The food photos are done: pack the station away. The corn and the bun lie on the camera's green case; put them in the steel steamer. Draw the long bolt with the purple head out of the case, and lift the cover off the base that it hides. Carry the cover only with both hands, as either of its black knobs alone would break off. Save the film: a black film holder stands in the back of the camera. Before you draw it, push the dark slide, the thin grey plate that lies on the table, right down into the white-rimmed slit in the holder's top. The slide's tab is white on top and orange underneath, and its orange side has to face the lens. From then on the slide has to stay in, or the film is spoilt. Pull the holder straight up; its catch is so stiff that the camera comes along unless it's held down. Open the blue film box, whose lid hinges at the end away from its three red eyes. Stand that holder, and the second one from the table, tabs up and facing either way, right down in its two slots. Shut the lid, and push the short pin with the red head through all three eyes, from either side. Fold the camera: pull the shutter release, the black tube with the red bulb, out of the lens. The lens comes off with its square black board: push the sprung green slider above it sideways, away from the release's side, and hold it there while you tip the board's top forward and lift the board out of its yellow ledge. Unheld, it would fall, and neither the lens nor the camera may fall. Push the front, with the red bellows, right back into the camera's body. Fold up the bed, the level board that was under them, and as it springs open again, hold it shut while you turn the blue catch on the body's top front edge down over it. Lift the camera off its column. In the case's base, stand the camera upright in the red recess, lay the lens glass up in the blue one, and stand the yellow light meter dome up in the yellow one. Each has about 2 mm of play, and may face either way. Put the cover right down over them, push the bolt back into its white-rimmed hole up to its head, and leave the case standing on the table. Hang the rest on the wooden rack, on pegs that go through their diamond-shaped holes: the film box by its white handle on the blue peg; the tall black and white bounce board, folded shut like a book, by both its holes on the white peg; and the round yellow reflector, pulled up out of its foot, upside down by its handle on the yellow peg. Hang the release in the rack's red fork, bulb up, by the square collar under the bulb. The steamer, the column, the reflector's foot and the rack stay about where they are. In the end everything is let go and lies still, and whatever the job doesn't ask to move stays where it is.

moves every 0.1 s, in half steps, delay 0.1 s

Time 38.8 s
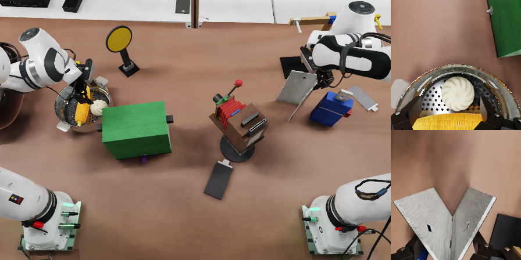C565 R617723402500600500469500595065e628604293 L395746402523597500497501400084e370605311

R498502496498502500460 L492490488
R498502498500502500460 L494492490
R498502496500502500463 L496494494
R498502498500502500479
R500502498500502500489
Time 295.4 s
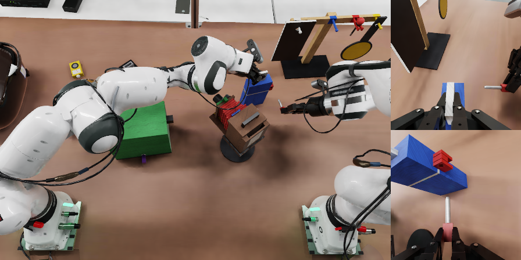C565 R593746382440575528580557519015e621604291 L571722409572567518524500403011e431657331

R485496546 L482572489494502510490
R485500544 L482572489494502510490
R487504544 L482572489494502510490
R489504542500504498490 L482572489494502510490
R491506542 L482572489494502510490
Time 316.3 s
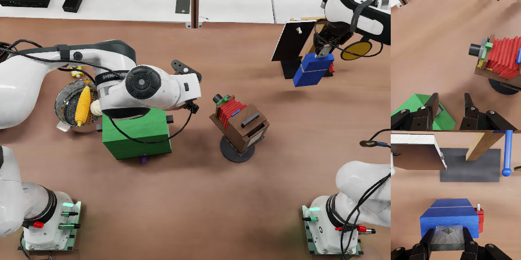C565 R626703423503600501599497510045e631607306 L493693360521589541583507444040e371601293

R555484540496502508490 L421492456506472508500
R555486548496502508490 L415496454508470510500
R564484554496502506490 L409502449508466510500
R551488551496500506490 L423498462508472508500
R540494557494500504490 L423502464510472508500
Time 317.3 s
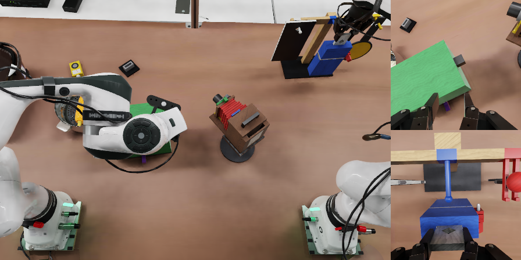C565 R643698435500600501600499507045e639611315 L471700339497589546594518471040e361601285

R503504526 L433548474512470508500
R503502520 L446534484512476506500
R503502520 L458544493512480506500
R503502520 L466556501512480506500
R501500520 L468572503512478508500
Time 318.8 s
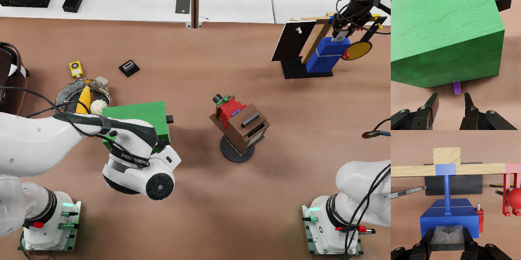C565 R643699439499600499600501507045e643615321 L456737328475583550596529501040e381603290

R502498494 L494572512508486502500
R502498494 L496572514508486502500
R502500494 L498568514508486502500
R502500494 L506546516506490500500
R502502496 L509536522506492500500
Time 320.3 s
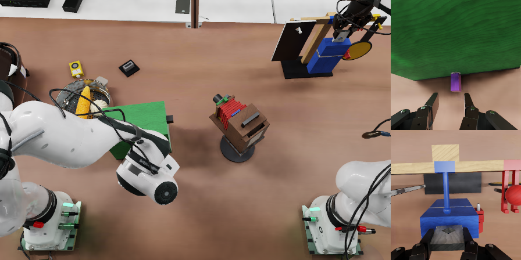C565 R643698438500600499600500507045e642614320 L451760330468581550594532509040e400609299

L507502522506496498500
L509502520506496498500
L509500520506496498500
L507502518504496498500
L502502512
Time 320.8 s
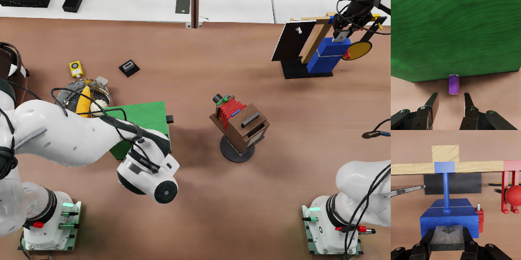C565 R643698439500600499600500507045e642614320 L451760331468580550595531510040e400610299

L500500508
hold
hold
L498496500
L498496498
L498496498
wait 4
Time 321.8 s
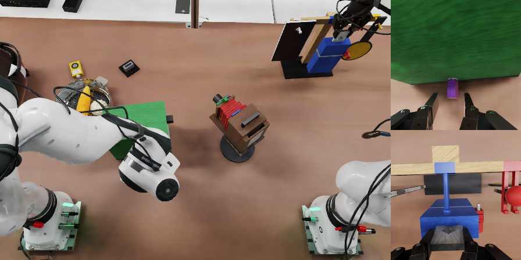C565 R643698439500600499600500507045e643614320 L452761333468580550594531512040e401610300

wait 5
R498502506
R498502512
R496502516
R497502522
R497502528
R497502534
R497500534
R501500530
R503502524
R505500520
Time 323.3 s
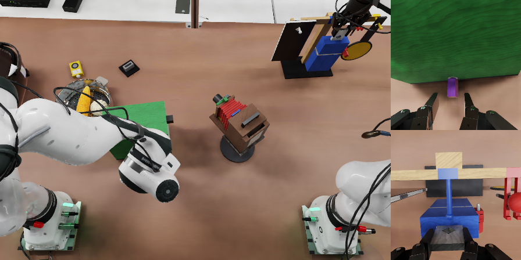C565 R642698441499600500600501507045e643615322 L452761332468580551594531512040e401610300

R505500518
R502500516
R502500514
R502500510
R502498504
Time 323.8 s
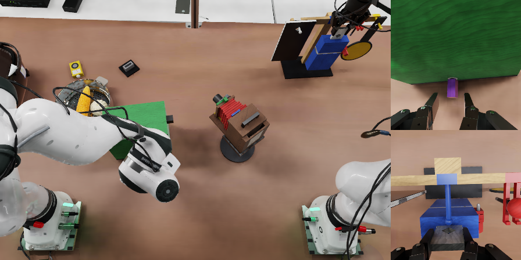C565 R643699443500600500600500507045e644616324 L452760332468580551595531512040e401610300

hold
R500496498
R500496496
R500498496
R500500496
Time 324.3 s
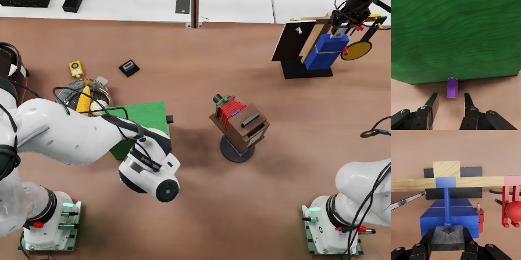C565 R643699444499600499600501507045e644617325 L452760332468580551594531512040e401610300

R500500496
R500500496
R500500496
R500500496
R502500496
R502500496
R502500496
R502500496
R502500496
R502500496
R500500496
R500500496
R500500500
R500498506
R500500512500502498490
R501500518
R497500524
R495498528
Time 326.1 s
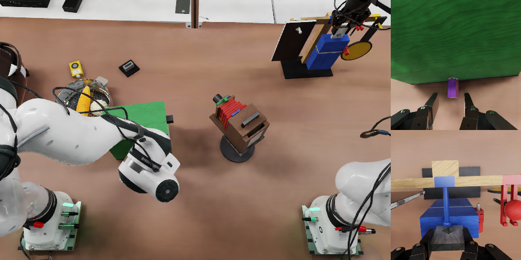C565 R643699443501600499600499506045e644617325 L452760332468580551594531512040e401610300

R495498530
R495500528
R497504526
R497506524
R497506524
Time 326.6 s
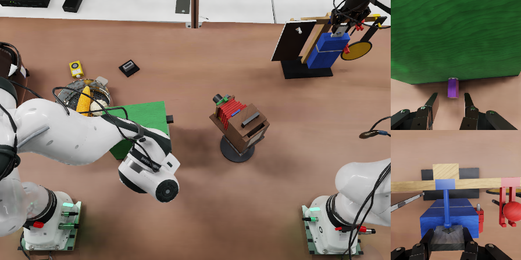C565 R643698444502600500600498506045e643618326 L452760332468580551594531512040e401610300

R497506522
R497504522
R499500520
R498496514
R500494510
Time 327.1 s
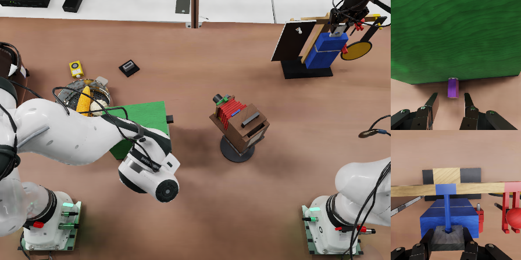C565 R643699446501600498600499506045e644620328 L452760332468580551594531512040e401610300

R500496506
hold
R500498496
R500498496
R500498496
R500498496
R500498496
R500498496
R500498496
R500498496
R500498496
R500500496
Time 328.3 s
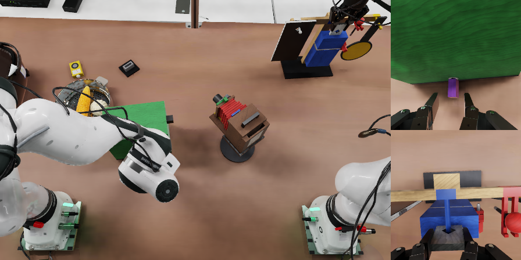C565 R643698448500600499600500506045e645621329 L451760332468580551594531512040e401610300

R500502496
R500502496
R500504496
R500502496
hold
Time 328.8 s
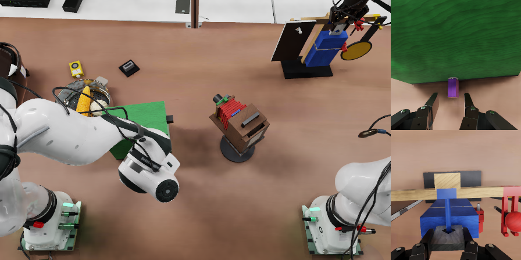C565 R642698448500600499600500506045e645620329 L452760332468580551594531512040e401610300

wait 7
R500500510
R499500520
R499500528
R497500534
R497502538
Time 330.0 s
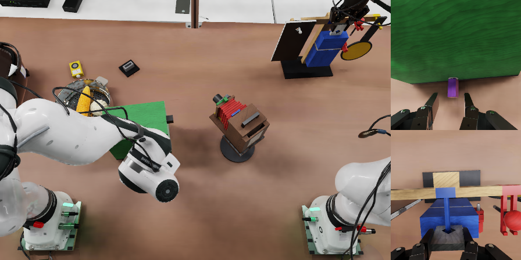C565 R643698447501600499600499506045e644620329 L452760332468580551594531512040e401610300

R495504540
R495506540
R497508536
R497510532
R497514528
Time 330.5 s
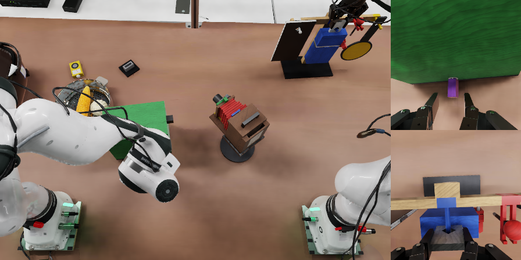C565 R642698451501600501600499506045e644622331 L452760332468580551594531512040e401610300

R497512524
R499508520
R498504516
R498502514
R498502514
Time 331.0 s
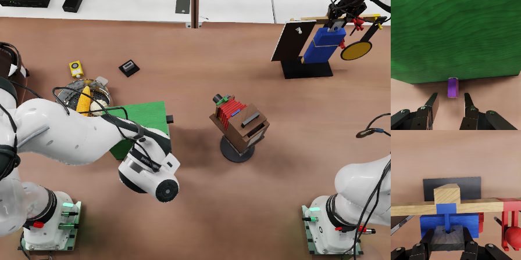C565 R642699453501600501600499506045e645624333 L452760332468580551594531512040e401610300

R498504514
R498502516
R499500518
R499500518
R498500516
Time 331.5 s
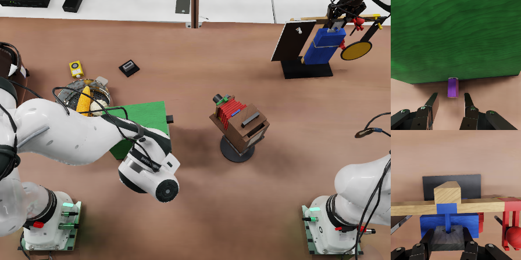C565 R642700453501600498600499506045e645625335 L452760332468580551594531512040e401610300

R500500510
R500500504
hold
hold
hold
R500500500502500500521
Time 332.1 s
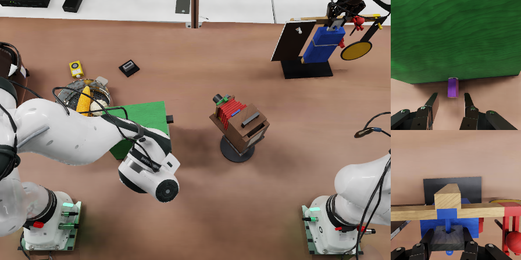C565 R642700454500600498600500506045e645627336 L452760332468580551594531512040e401610300

R500500500502500500521
R500500500502500500521
R500502496500500500515
R502502490
R502502490
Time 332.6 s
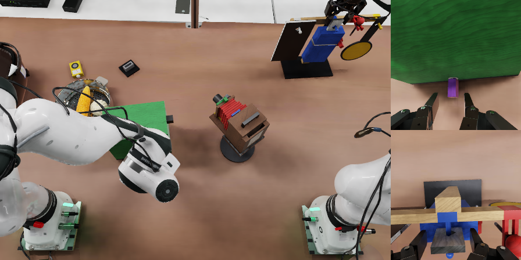C565 R642699456500600500600500506066e645627336 L452760332468580551594531512040e401610300

R502502490
R502502490
R502502490
R502500490
R502500492
R502498494
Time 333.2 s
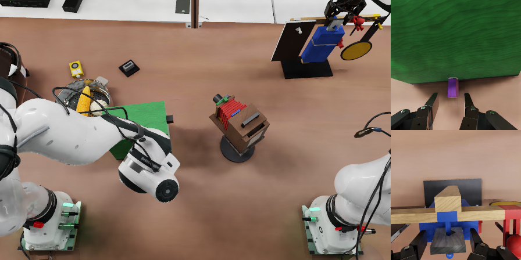C565 R642700455500600500600500506066e645627336 L452760332468580551594531512040e401610300

R500496494
R500496494
R498466494
R498436496
R496410498
R492394504
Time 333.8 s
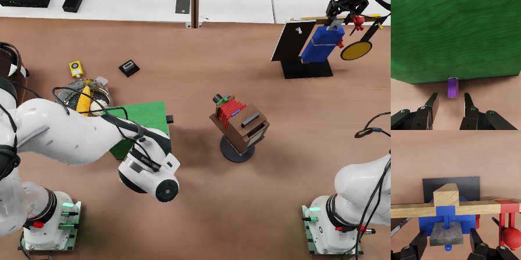C565 R643696454501600499600499506066e644626335 L452760332468580551594531512040e401610300

R462414499502490506490
R434442490502484510490
R426468486500482512491
R417490474498478512500
R415506466498476512500
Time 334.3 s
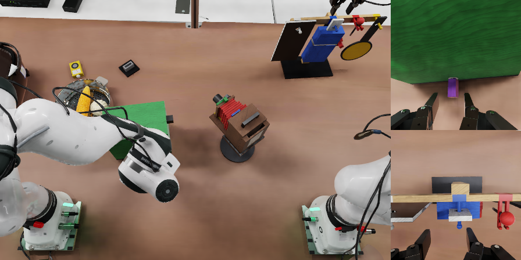C565 R636682451500600500600500510056e641623333 L452760332468580551594531512040e401610300

R411514458498474512500
R431512470502480510500
R431512468504480510500
R427512466504478512500
R419512462504476512500
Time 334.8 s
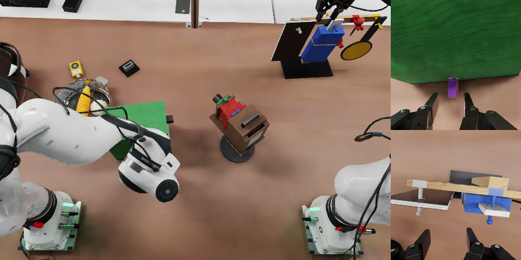C565 R622684445496600498597505522056e638618328 L452760332468580551594531512040e401610300

R435510470504482510500
R433508470504480510500
R427508470504480512500
R417510466504476514500
R433506476504480512500
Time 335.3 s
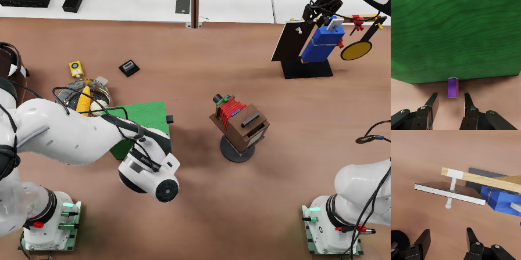C565 R608687437492600497594509533056e635614322 L452760332468580551594531512040e401610300

R433506474506480512500
R427504472506480512500
R417506468506478514500
R433502474506482512500
R431502474506480512500
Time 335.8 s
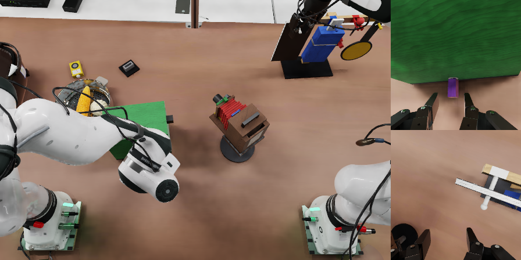C565 R595690431487599496589513543056e632612318 L452760332468580551594531512040e401610300

R425502474508480512500
R415504470508478514500
R429502478508482512500
R427500476508480512500
R423500474508480512500
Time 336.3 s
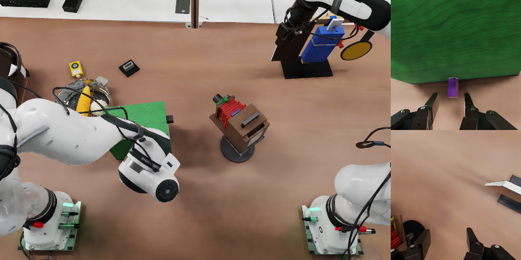C565 R582692424484599496583516553056e629609313 L452760332468580551594531512040e401610300

R411500470508476514500
R425498478508482512500
R423498478508480512500
R419498476508480514500
R409498473508478516500
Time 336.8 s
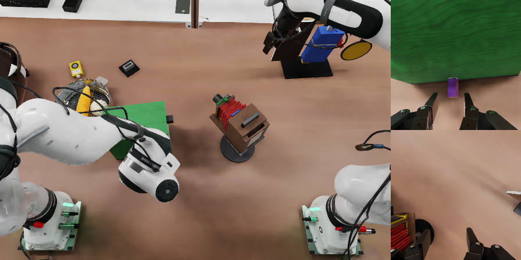C565 R569694417480598495576519562056e626608310 L452760332468580551594531512040e401610300

R425496480508482514500
R423496478508480512500
R417496476510480514500
R405496471510478516500
R421494478510482514500
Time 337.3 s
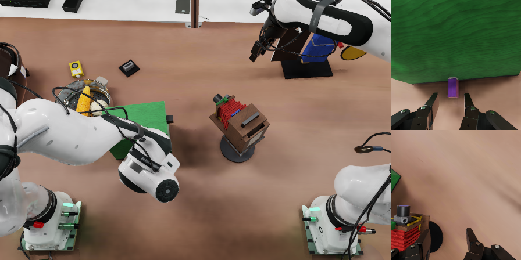C565 R556697411475597495568521571056e624608308 L452760332468580551594531512040e401610300

R421494476510482512500
R417494476510480514500
R407494473510478516500
R421492480508482514500
R419492478508482514500
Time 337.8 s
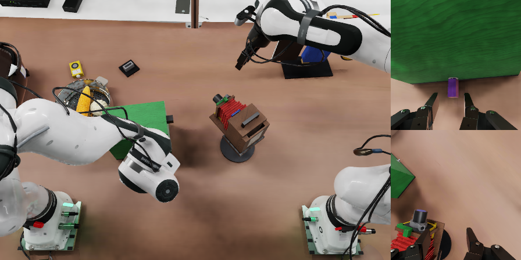C565 R542699404472596495559521578056e621607307 L452760332468580551594531512040e401610300

R413492476508480516500
R403494473511478518500
R415494480508482516500
R413496478508482516500
R407496477509480518500
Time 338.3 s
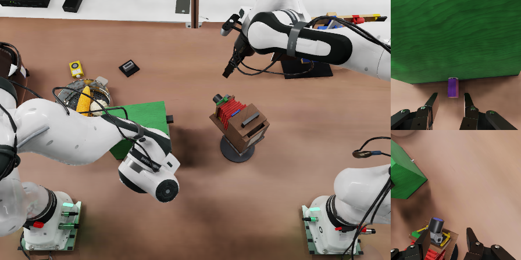C565 R530701398469595496549520585056e619607306 L452760332468580551594531512040e401610300

R395498473509478518500
R409496481505482518500
R405496481505480518500
R401498481507478518500
R391500477507476520500
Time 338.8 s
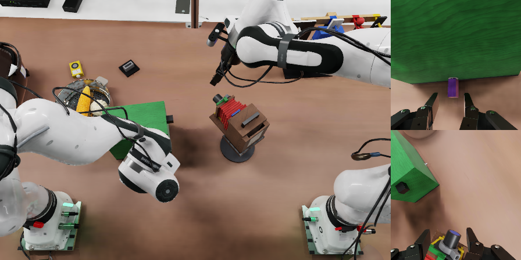C565 R518703391466594496540519590056e618608306 L452760332468580551594531512040e401610300

R408500485507480518500
R408500485506480516500
R406502485508478516500
R395502479510476516500
R408498485508480516500
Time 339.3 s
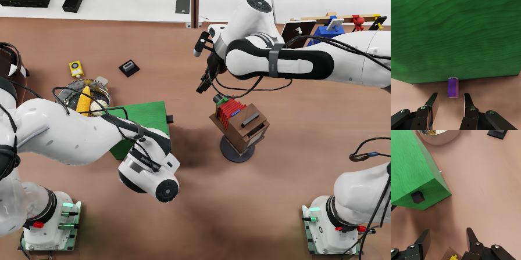C565 R504705384461592495529517594056e616609310 L452760332468580551594531512040e401610300

R404496485506480516500
R402496485508480516500
R389496483509478518500
R404494489506482516500
R400494489506482516500
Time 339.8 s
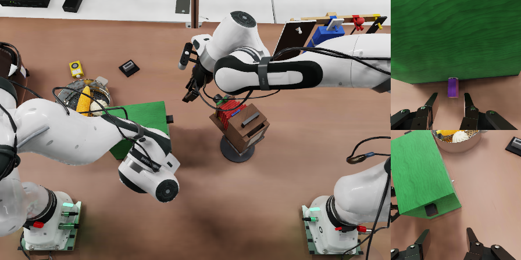C565 R491707377457590495517513598056e614612315 L452760332468580551594531512040e401610300

R398494491506482516500
R388496485509480518500
R402494491506484516500
R398498489506484516500
R396498489506482516500
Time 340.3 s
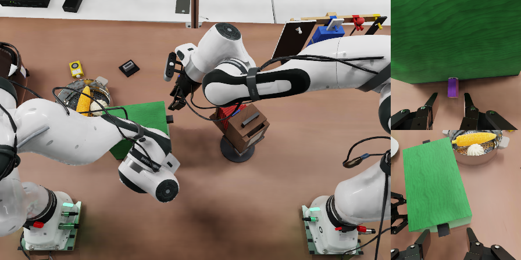C565 R478709370453588495506509599056e610615319 L452760332468580551594531512040e401610300

R386498485508480516500
R400498491506484514500
R398502489506484516500
R402504493506486516500
R404506493506486516500
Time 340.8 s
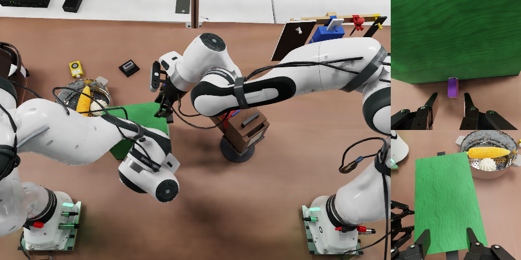C565 R465711364449586494496504600056e604619323 L452760332468580551594531512040e401610300

R410506495504486514500
R422504500504488512500
R436508508504490510500
R446514514504492510500
R454516515502494508500
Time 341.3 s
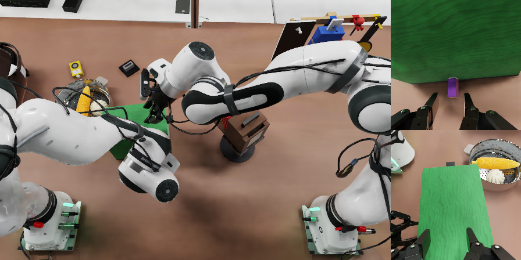C565 R456714360447584493490502599056e599624326 L452760332468580551594531512040e401610300

R458516513502496508500
R458514513502496508500
R458512513502496508500
R458512513502496508500
R458508513502496508500
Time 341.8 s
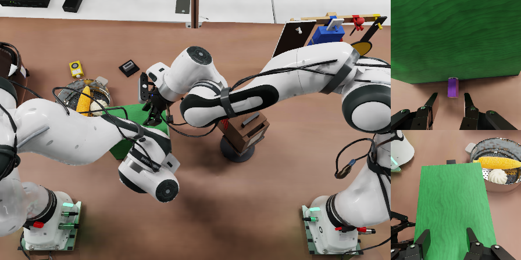C565 R455718360446584493489502599056e597626327 L452760332468580551594531512040e401610300

R460504513502496508500
R462500515502496508500
R464496515502496508500
R466496517502496508500
R466494515502496508500
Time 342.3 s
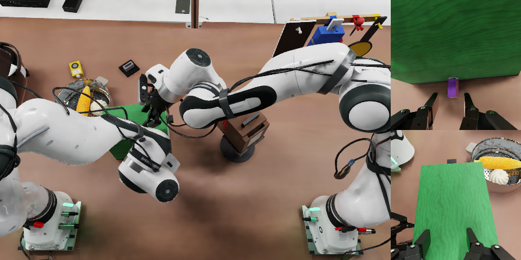C565 R454719360446584493488501599056e596627328 L452760332468580551594531512040e401610300

R466496515502498508500
R470496513502498506500
R478498511
R486498506
R494496504
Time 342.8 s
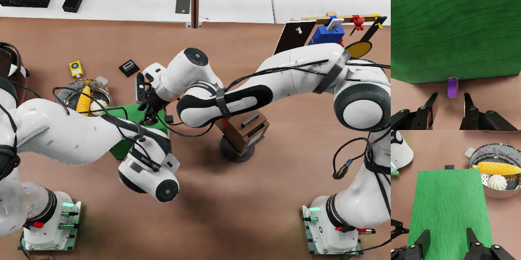C565 R450719361444582493487500599056e594629330 L452760332468580551594531512040e401610300

hold
R504496498
R506498498
R506498498
R506498498
R506498498
R508510496 L494512508
R508522494 L490524516
R510528494 L487536524
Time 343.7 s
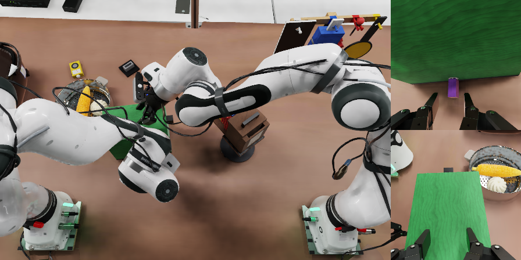C565 R449719362443582493487500599056e594630330 L451760332467580550594531512040e401610300

R508530494 L487546530
R506528494 L489552532
R504526496 L491558530
R504520496 L495556522
R502516496 L499550518
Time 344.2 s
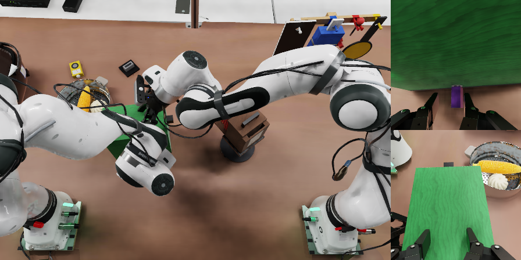C565 R450722362444583493487499599056e593630330 L447764337467580550594531511040e402611302

R508528494498500500500 L504540512
R514542490496498498500 L508532508
R512540492 L510526508
R514546490496498496500 L512522508506500498500
R518556487494498494500 L512522508
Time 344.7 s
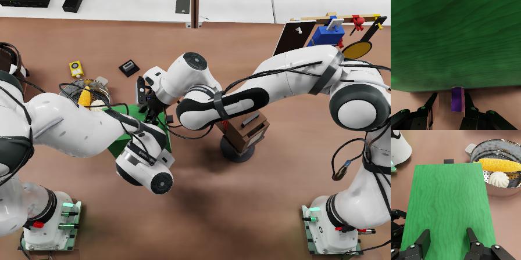C565 R450724361444583493487500599057e593630330 L446767338467580549594532511040e404612304

R522564485494496494500 L512522508
R522564485494496494500 L510522506
R524570485494496492500 L510518504
R526576483494496492500 L510512502
R530580483492496490500 L508504502
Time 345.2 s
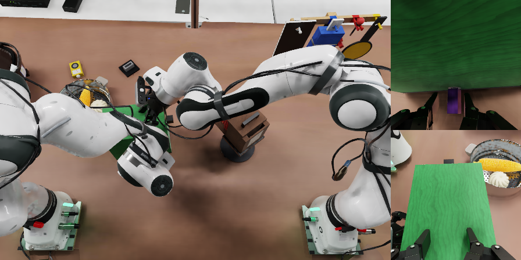C565 R450724361444583493487500599057e593630330 L447770338467580551594531512040e406614305

R531586481492496490500 L504498502
R533592481492496488500 L500492502
R533594479492496488500 L498492502
R533594479492496488500 L496492502500500500460
R533594479492496488500 L496492502500500500460
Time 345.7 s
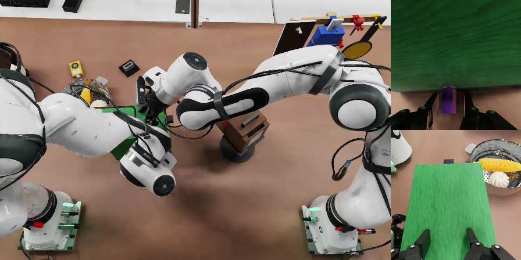C565 R450724361444583493487500599057e593630330 L448771339468580551594531512039e407615306

R533594479492496488500 L496492502500500500462
R533594479492496488500 L498492500500500500477
R533594479492496488500 L500494500500500498482
R533594479492496488500 L500494500500500498482
R533594479492496488500 L500494500500500498482
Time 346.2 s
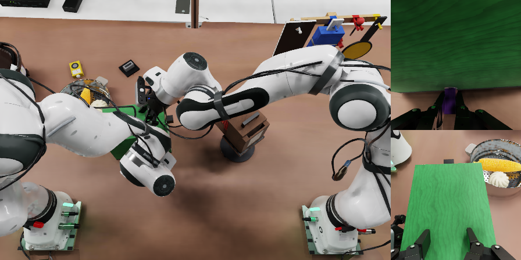C565 R450724361444583493487500599057e593630330 L447771339467579551594531512018e407615306

R533594479492496488500 L500494498
R533594479492496488500 L500496498
R533594479492496488500 L500496498
R533594479492496488500 L500496498
R533594479492496488500 L500496498
R533594479492496488500 L498496498500500500483
R533594479492496488500 L498498498500500500484
R533594479492496488500 L498500498500500500484
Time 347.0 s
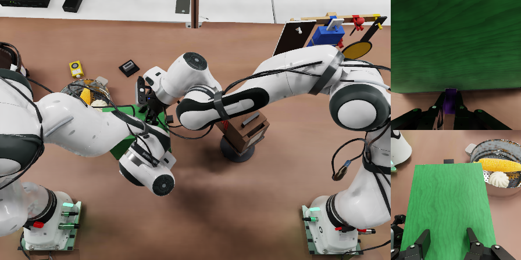C565 R450724361444583493487500599057e593630330 L448770339468580551594531512016e407614306

R533594479492496488500
R533594479492496488500
R533594479492496488500
R533594479492496488500
R533594479492496488500 L500500484
R533594479492496488500 L501500472
R533594479492496488500 L505500452
R533594479492496488500 L506500438
R533594479492496488500 L508500420
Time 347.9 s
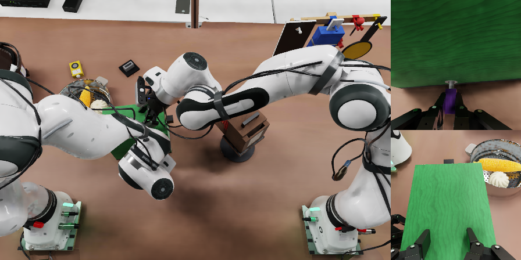C565 R450724361444583493487500599057e593630330 L448770335469580551595530511016e407614305

R533594479492496488500 L509498408
R533594479492496488500 L509498400
R533594479492496488500 L509500398
R533594479492496488500 L509500400500496506490
R533594479492496488500 L509502404500494506490
